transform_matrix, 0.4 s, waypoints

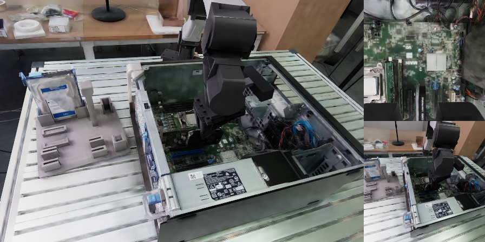R 438 160 111, -10 23 -97, 83 56 5, 12. Camera 799 167 512, -68 -12 -72, -29 95 12
matrix: -0.549 0.830 -0.099 0.438 0.798 0.556 0.233 0.160 0.248 0.049 -0.968 0.111; gripper: 0.012

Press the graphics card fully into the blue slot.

matrix: -0.548 0.830 -0.106 0.443 0.801 0.557 0.220 0.156 0.242 0.035 -0.970 0.106; gripper: 0.000
